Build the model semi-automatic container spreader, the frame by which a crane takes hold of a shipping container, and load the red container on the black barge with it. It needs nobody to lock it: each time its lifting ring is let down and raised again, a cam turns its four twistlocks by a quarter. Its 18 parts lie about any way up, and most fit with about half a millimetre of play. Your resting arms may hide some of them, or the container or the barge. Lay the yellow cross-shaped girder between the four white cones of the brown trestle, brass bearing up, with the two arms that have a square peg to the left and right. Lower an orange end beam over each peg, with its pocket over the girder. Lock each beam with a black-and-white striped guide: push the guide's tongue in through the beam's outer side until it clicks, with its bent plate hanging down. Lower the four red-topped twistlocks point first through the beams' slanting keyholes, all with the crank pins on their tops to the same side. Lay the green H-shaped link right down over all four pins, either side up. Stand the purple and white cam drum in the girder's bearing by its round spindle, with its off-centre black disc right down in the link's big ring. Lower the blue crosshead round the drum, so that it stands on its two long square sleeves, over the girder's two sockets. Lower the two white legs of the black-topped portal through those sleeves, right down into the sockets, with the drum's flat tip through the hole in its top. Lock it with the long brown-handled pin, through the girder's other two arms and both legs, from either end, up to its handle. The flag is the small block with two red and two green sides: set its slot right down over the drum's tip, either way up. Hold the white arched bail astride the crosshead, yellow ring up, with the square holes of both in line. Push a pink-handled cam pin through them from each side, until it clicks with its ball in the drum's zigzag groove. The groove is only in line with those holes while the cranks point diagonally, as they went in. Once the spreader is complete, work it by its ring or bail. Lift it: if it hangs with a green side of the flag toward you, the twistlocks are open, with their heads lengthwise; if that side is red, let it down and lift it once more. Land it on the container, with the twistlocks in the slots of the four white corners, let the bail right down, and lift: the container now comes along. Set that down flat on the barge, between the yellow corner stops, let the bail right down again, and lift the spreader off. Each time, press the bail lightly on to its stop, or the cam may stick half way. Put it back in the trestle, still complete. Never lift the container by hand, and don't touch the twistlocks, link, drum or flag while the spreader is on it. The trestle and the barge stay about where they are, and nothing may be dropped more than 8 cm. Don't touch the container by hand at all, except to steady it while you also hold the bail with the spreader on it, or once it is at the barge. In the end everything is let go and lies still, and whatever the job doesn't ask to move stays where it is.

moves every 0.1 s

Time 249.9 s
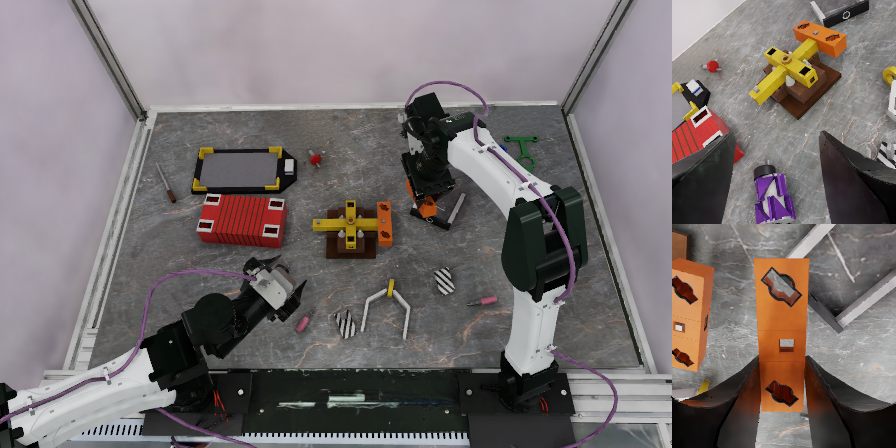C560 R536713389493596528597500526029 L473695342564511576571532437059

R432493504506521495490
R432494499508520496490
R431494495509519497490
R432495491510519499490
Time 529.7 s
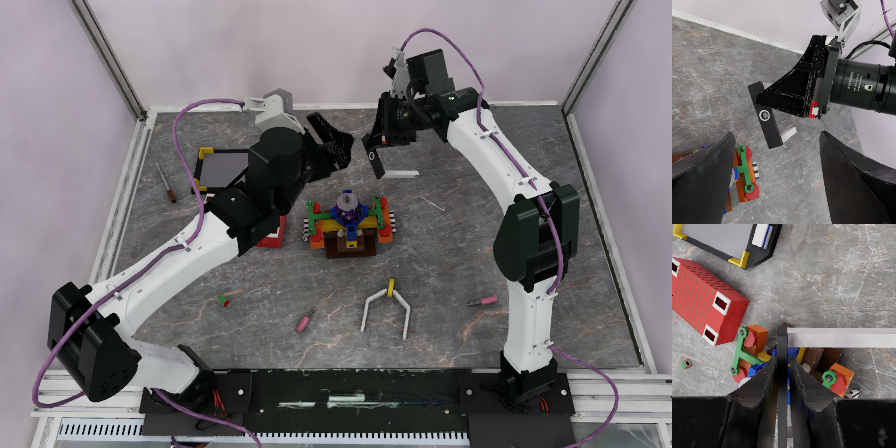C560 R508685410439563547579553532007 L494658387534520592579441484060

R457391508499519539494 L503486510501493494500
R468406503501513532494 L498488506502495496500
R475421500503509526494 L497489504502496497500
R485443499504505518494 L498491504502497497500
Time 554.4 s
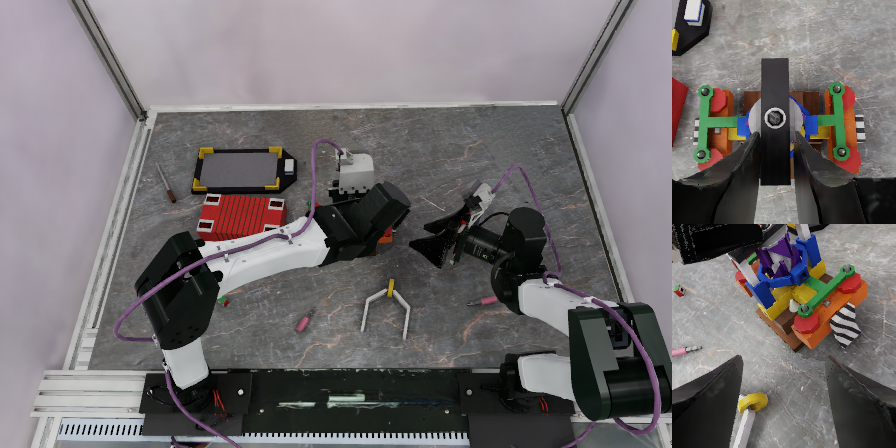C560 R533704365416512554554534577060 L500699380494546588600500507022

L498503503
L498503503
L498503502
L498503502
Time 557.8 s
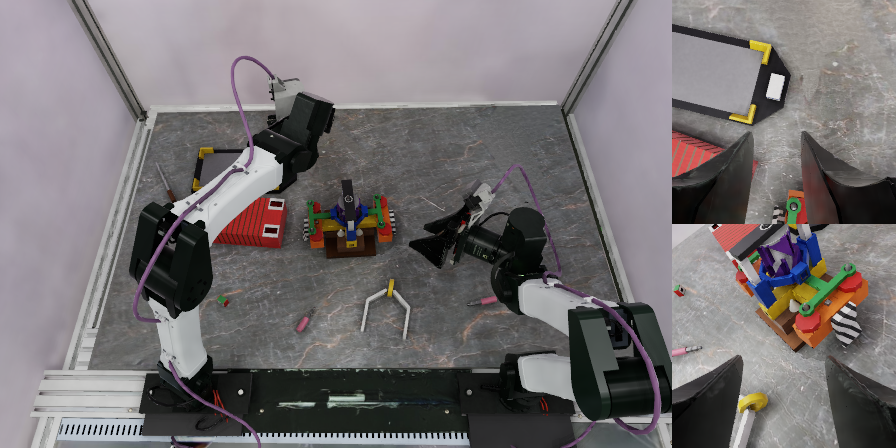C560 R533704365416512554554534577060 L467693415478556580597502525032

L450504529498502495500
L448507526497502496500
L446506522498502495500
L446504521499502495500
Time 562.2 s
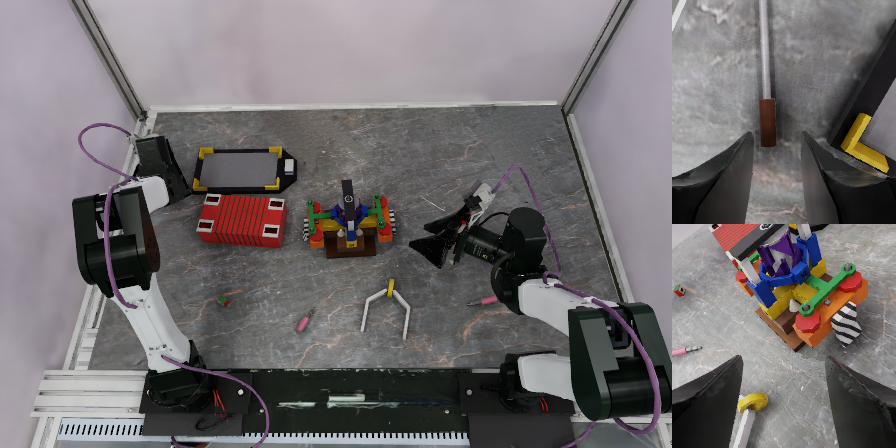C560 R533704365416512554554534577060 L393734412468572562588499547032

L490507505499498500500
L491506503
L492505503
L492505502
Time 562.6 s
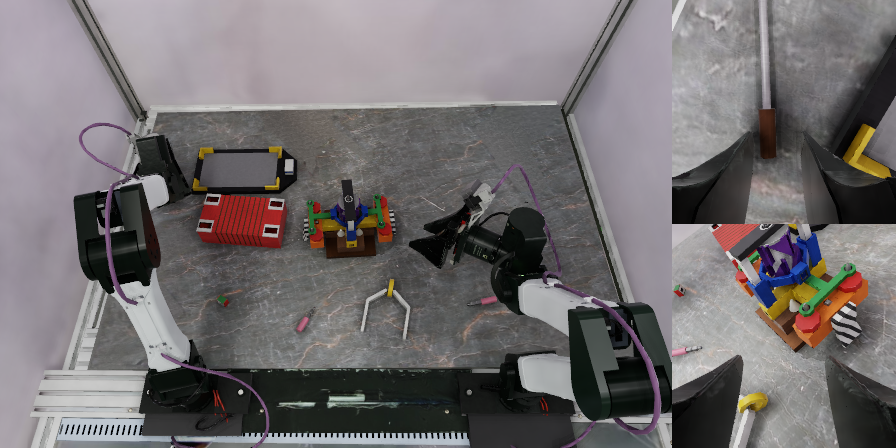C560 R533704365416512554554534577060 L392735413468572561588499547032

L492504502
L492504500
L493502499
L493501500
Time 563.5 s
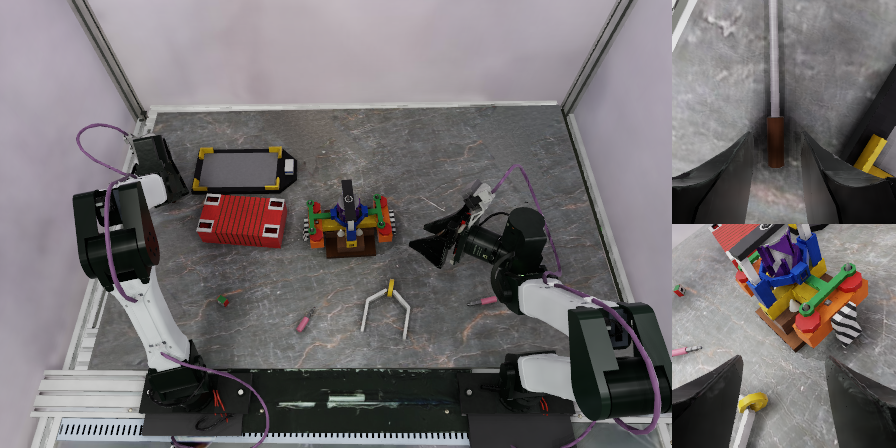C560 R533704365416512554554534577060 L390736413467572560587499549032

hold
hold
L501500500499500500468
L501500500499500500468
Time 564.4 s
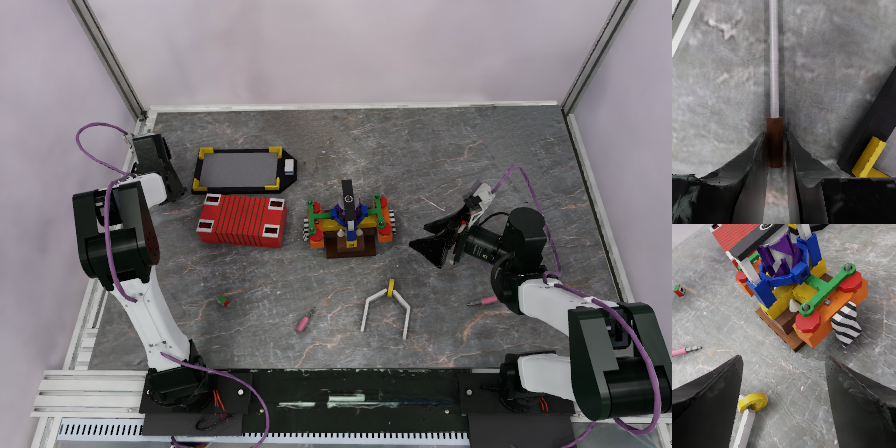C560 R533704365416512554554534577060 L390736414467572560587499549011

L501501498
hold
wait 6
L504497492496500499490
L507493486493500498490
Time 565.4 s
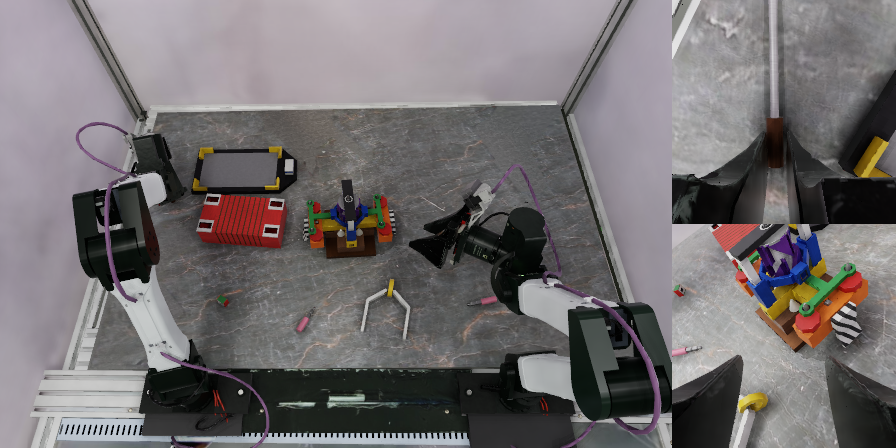C560 R533704365416512554554534577060 L390736413466573559587500549011

L513475482492500497490
L519458478492499497490
L533441473493500496490
L544426474497500496490
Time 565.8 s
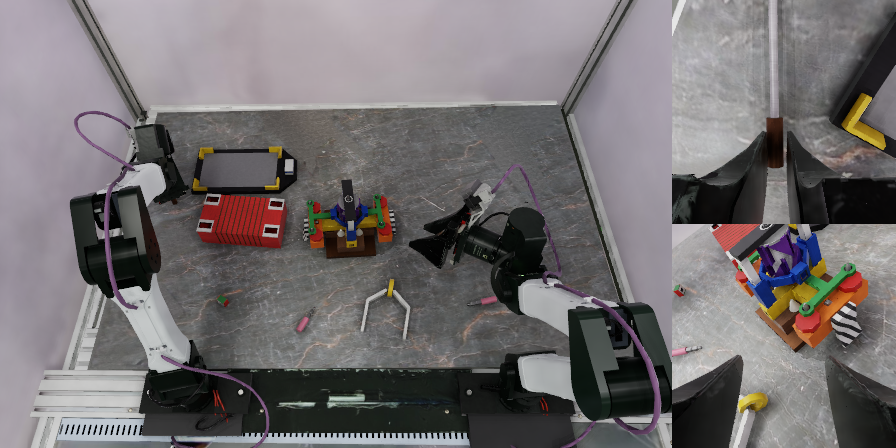C560 R533704365416512554554534577060 L395727408469580552588504547012

L550421471500499496490
L552423465500499497490
L550433457499498497490
L548440452498497497490
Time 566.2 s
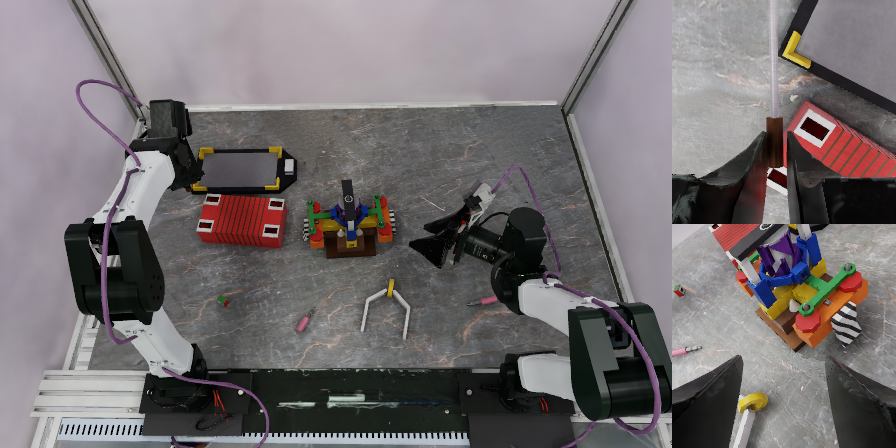C560 R533704365416512554554534577060 L410707401472580554590502544012

L556456455498497496490
L564468460498497496490
L570482463498498497490
L572491463497498497490
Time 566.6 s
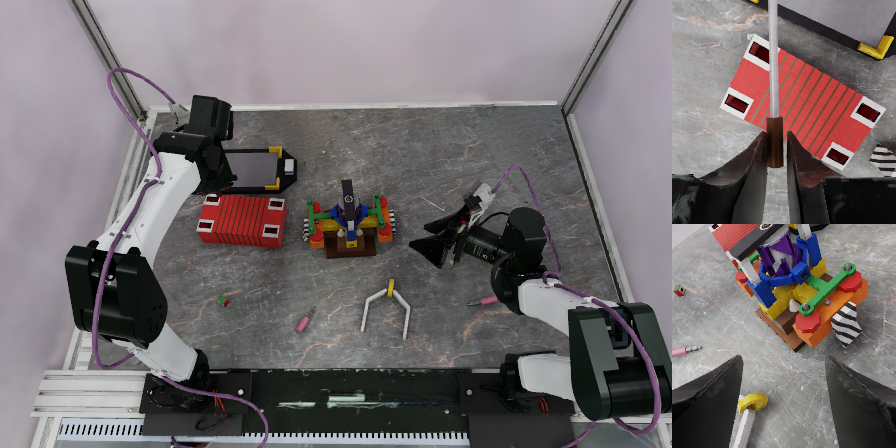C560 R533704365416512554554534577060 L435696389477582552592502538012

L566492458499498499490
L562489456500497499490
L558486451502498500490
L554484448504498501490
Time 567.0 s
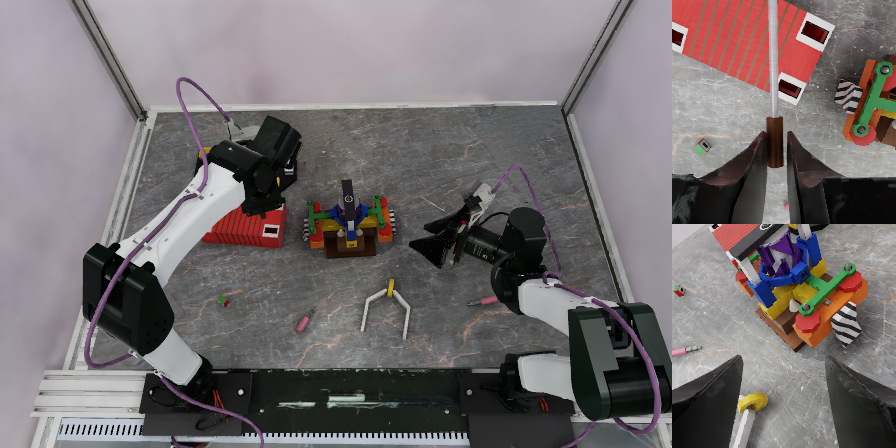C560 R533704365416512554554534577060 L455696377479584550595505532012

L548482444506498502490
L543481441507499502490
L540479439510500500490
L539478439513501499490
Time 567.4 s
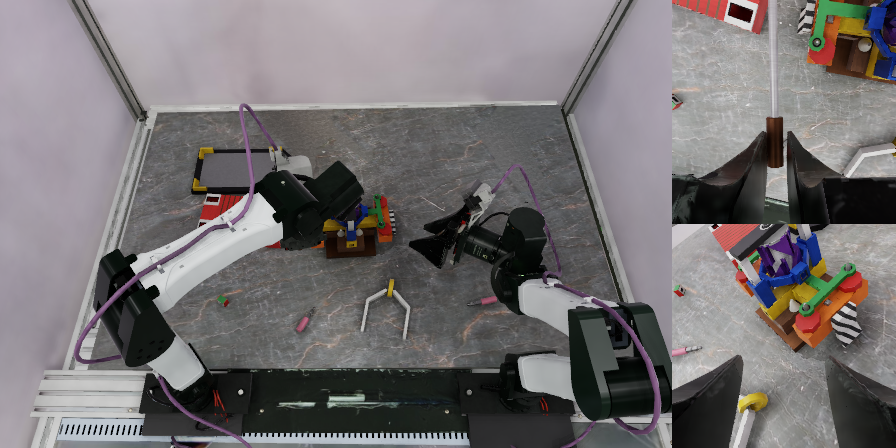C560 R533704365416512554554534577060 L477693355482582555597507522012

L550493451515502493490
L563507464517503488490
L563533480514502488490
L561556490512501491490
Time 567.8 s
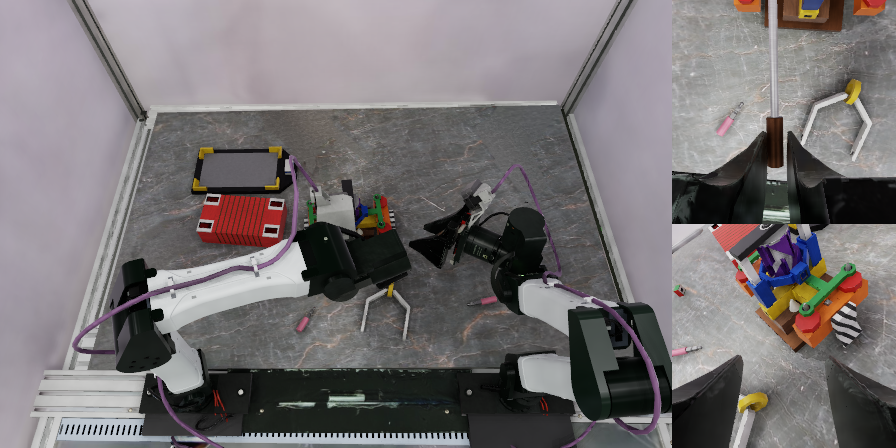C560 R533704365416512554554534577060 L496695340495576565599497511012

L548573493509501496490
L539576493508503497490
L522558499506503497490
L510541504505502497490
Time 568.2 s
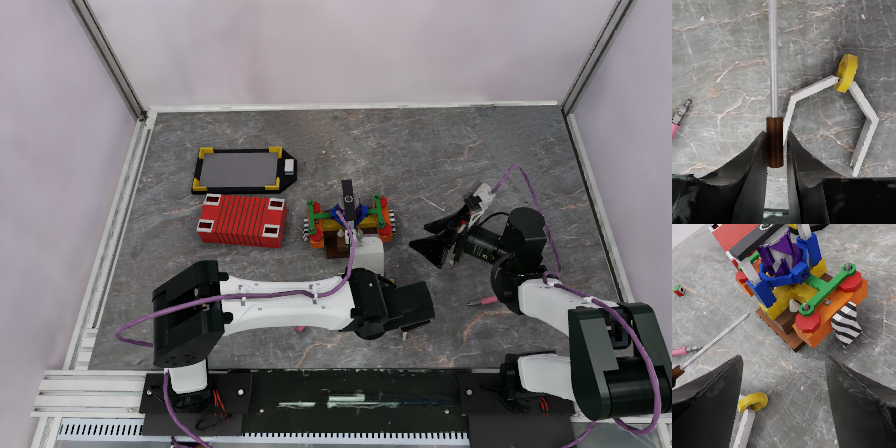C560 R533704365416512554554534577060 L505718336497574568600499505012

L497527507504501499490
L487523508503501503490
L485518507503500504490
L488511507503499504490
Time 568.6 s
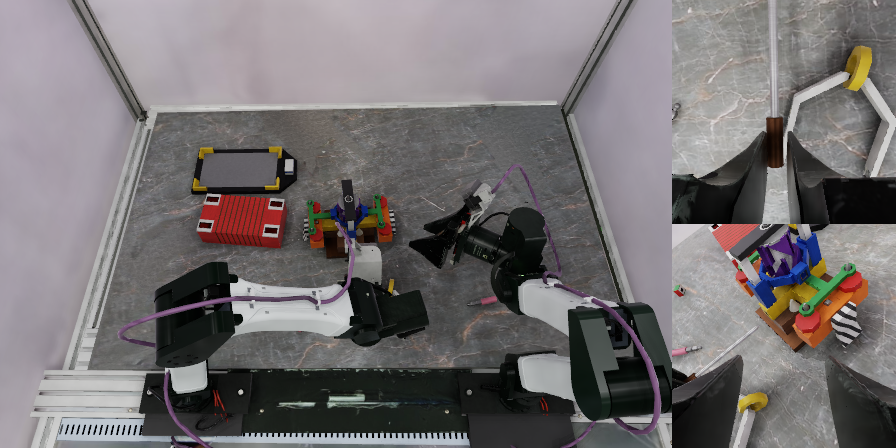C560 R533704365416512554554534577060 L504724335498573568600500503012

L492505508503499502490
L492504508503498502490
L492504507502498502490
L491504507502498502490
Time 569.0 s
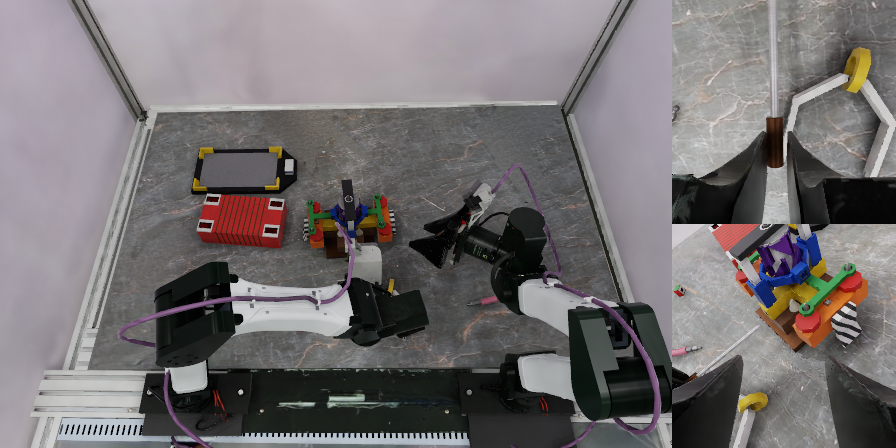C560 R533704365416512554554534577060 L505724336499573568600499503012

L492504506502498502490
L493504504
L497501502
hold
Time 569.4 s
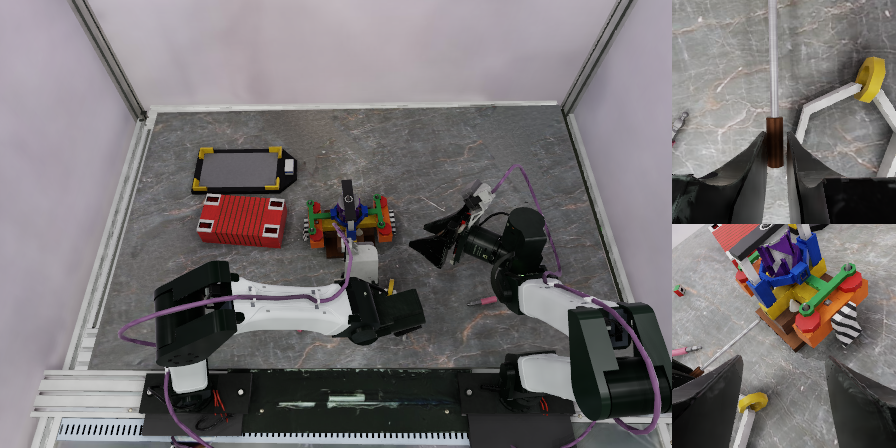C560 R533704365416512554554534577060 L502725337496572570600501504012

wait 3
L502499501
L503497502500499499490
L503497504
L504497505500498498490
L505497506
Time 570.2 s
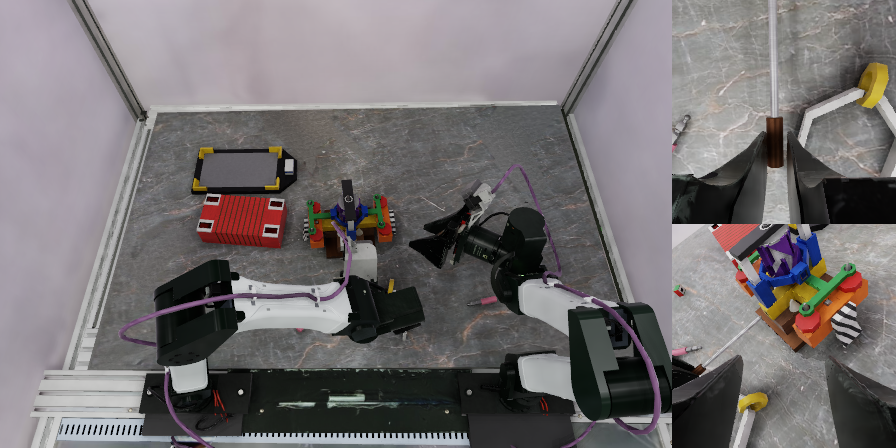C560 R533704365416512554554534577060 L502725339495572570600501506012

L506497506
L507496504
L508495502
L508494501
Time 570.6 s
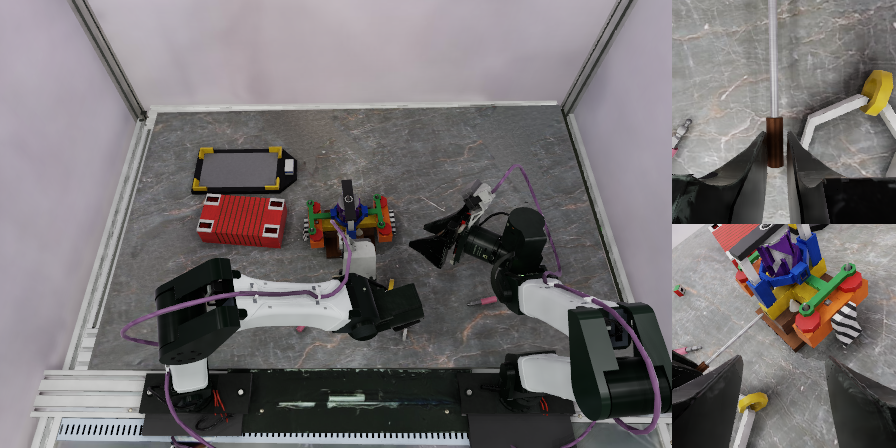C560 R533704365416512554554534577060 L501726340494572570600502507012

L508495501
L508494501
L508495501
L506496500
L503498500
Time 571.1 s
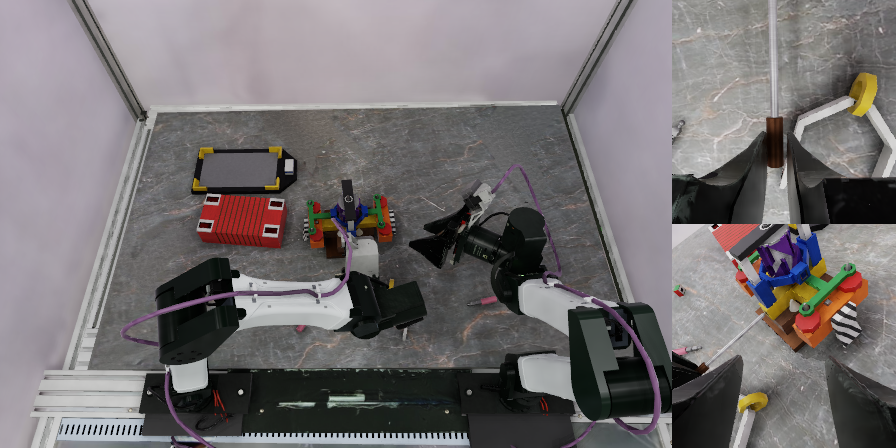C560 R533704365416512554554534577060 L503724340496571570600499507012

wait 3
L501501502500499500490
L502500505
L503500507500498499490
L501500508500497499490
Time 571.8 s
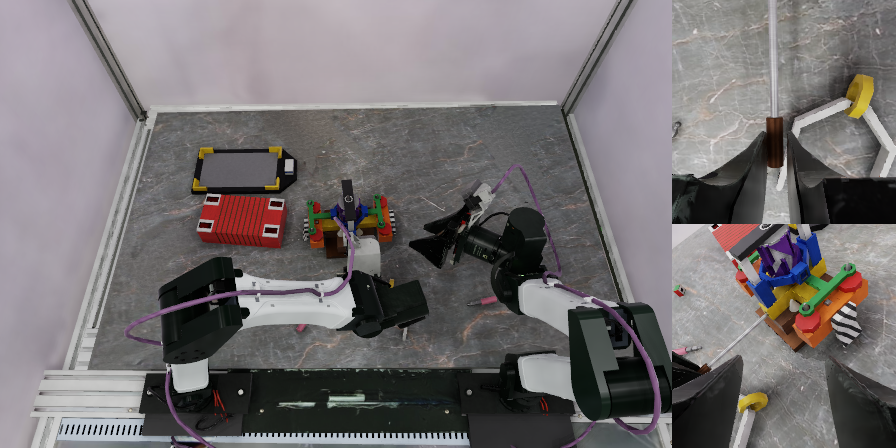C560 R533704365416512554554534577060 L504724340496571570600500507012

L501499510500497499490
L500499510500497499490
L499498509501497499490
L498498509502497499490
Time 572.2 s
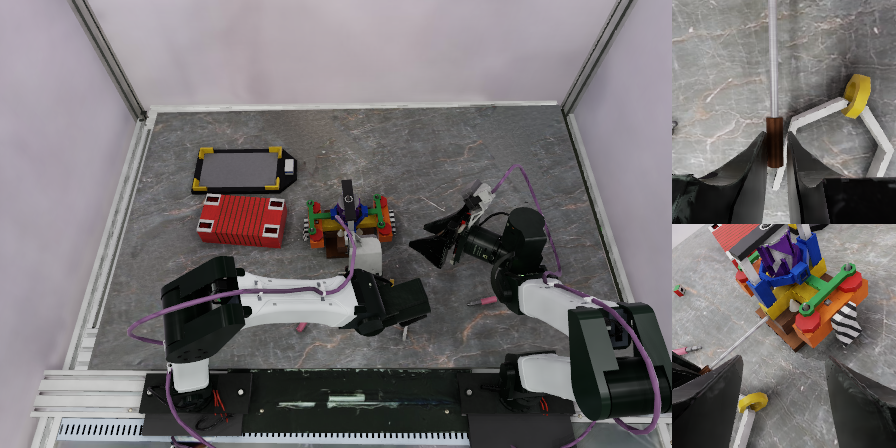C560 R533704365416512554554534577060 L505725341496572569600499507012

L498498509502497499490
L498498509502497499490
L498498509502497499490
L498498509502497499490
L498498509502497499490
L498499508502497500490
L498499508502498500490
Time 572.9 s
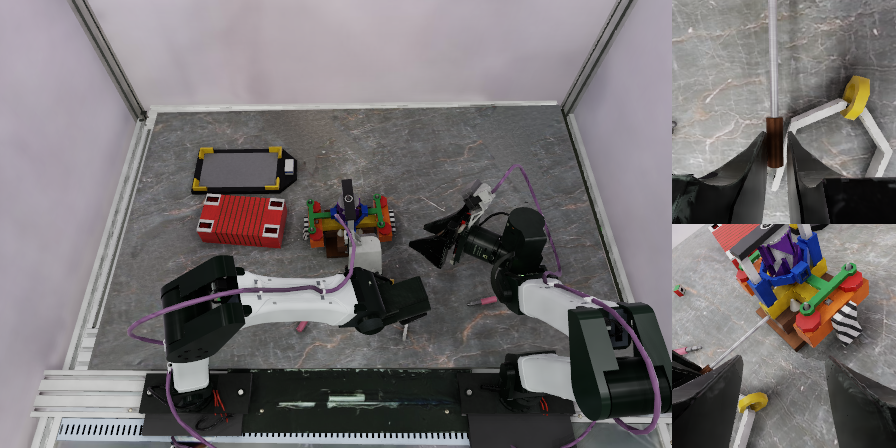C560 R533704365416512554554534577060 L505725341496573568600499507012

L498499507502498500490
L497498507503498500490
L498498507503498500490
L498498507503498500490
L498499507502498500490
L498498507502498500490
L498498507503498500490
L498499506503498500490
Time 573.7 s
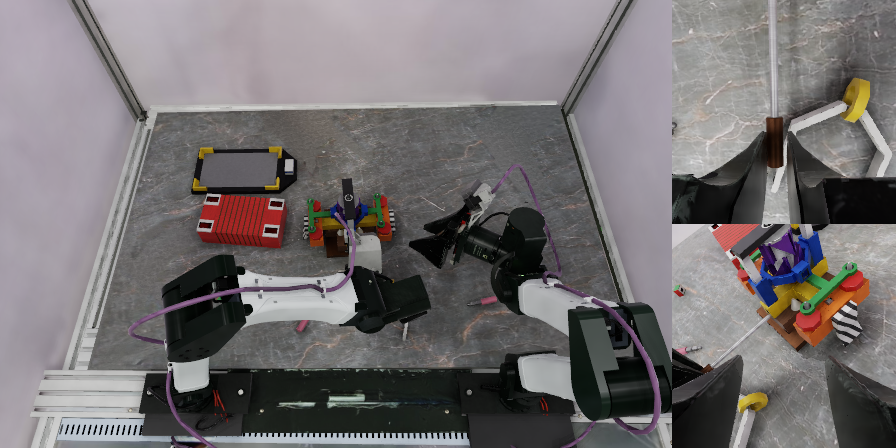C560 R533704365416512554554534577060 L505725341495573568600499508012

L498498506503498500490
L498498505
L498498505
L498498505
L498498505
L498498505
L498498505
L498498505
L498498505
L498498505
L499500500502500500490
L499501496
L499501493501501500490
L499502494
L498500491
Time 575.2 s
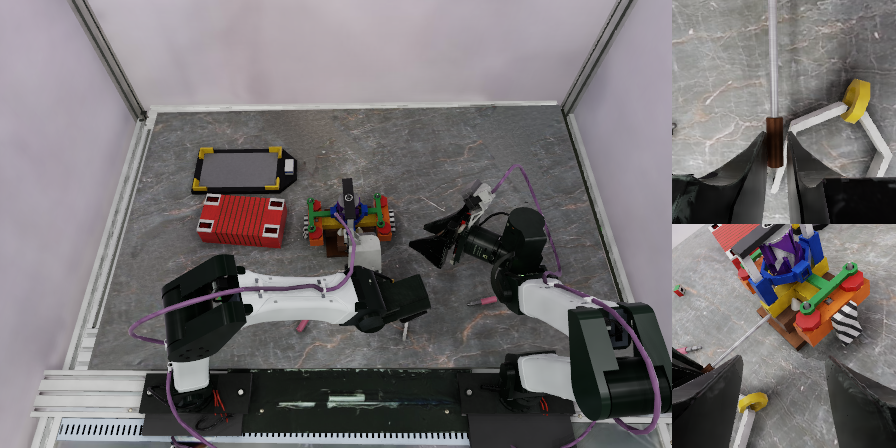C560 R533704365416512554554534577060 L505725341495573568600499508012

L497500489502502501490
L496499488
L496499486502502501490
L495498484502503502490
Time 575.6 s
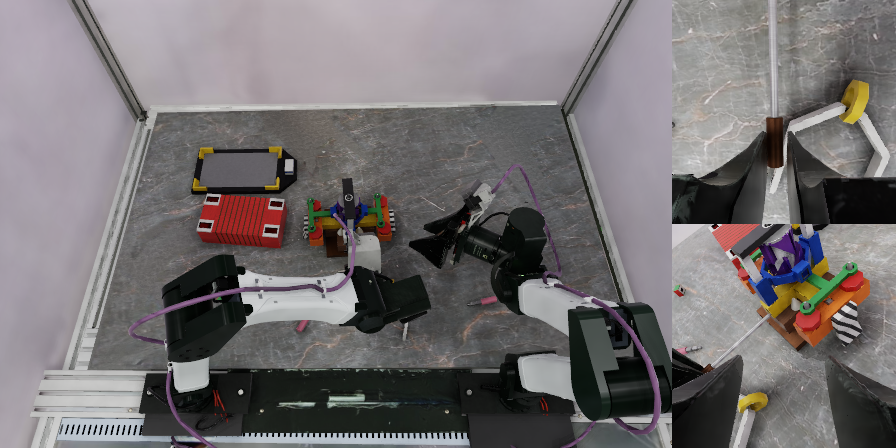C560 R533704365416512554554534577060 L505724341495573569600498509012

L495498484502503502490
L496499484501504502490
L495500484500504502490
L495500484500504502490
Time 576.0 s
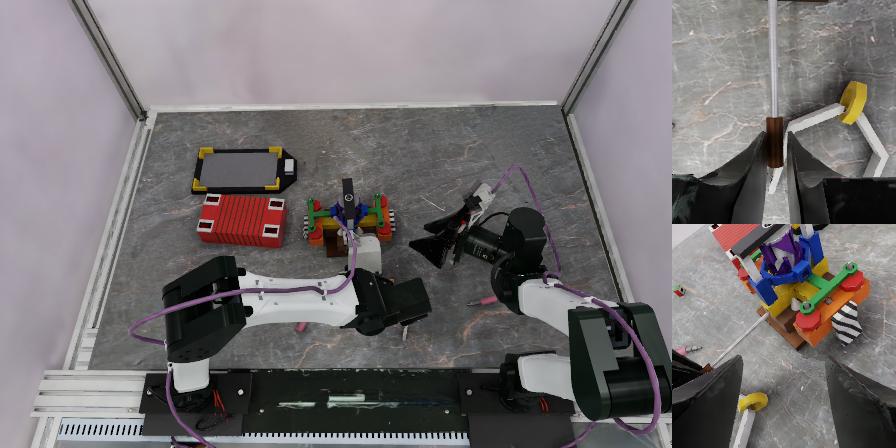C560 R533704365416512554554534577060 L505724341495571570600498509012

L495500484499504502490
L496500484499504502490
L497500486499503501490
L499499487498503500490
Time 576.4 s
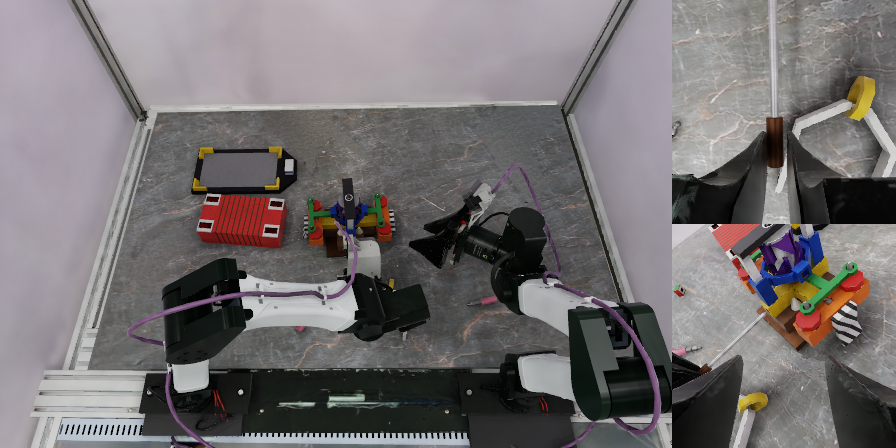C560 R533704365416512554554534577060 L504724340495570572600500508012

L499498490497502499490
L498499495
L499501497
L499504497497500501490
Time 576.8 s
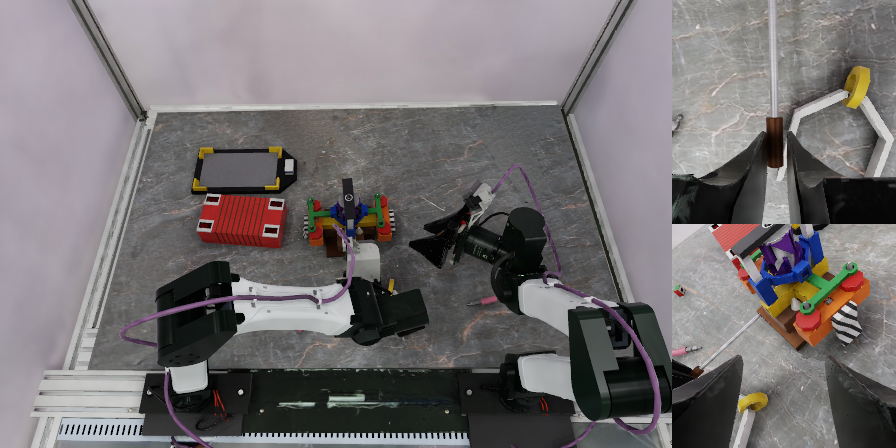C560 R533704365416512554554534577060 L504723338497570572600499506012

L499505497497500501490
L500505498
L501504498
L501503499
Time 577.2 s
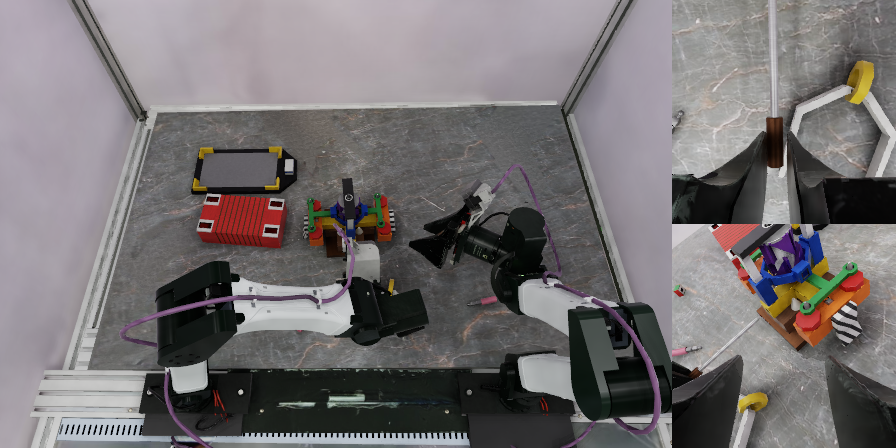C560 R533704365416512554554534577060 L504723337496571570600499506012

L501503500
L501502501
L500502501
L501502502
L501502501
L501502501
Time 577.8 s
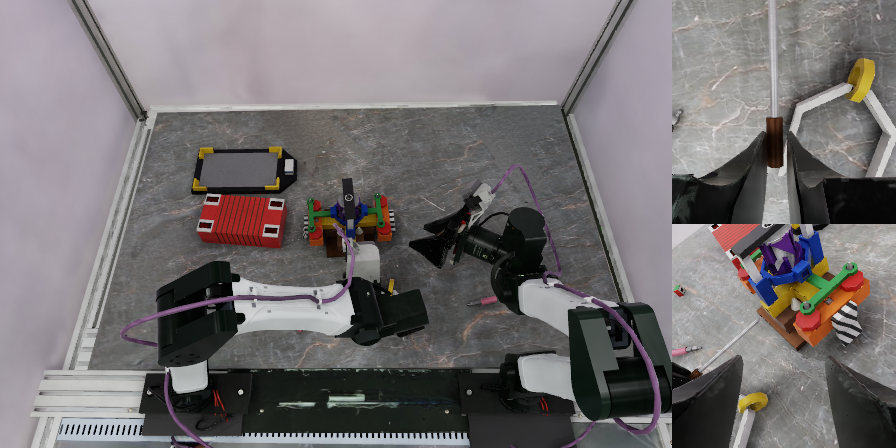C560 R533704365416512554554534577060 L504724337496571570600499506012

L501501501
hold
L501498502
L501498501
L499497503500502500490
L497496503499505500490
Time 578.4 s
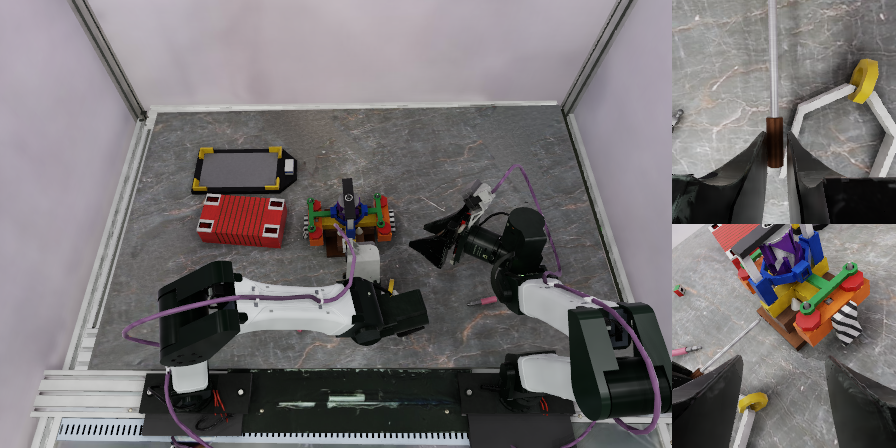C560 R533704365416512554554534577060 L504724338496572570600500506012

L497496505499504501490
L497497505499502500490
L498495504
L500495503
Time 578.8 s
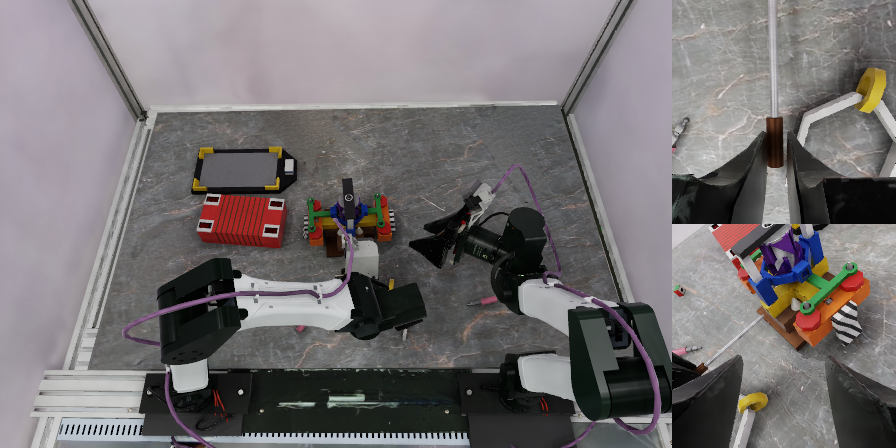C560 R533704365416512554554534577060 L502725339494572569600502506012

L501495502
L502495500
L502495500
L502495500
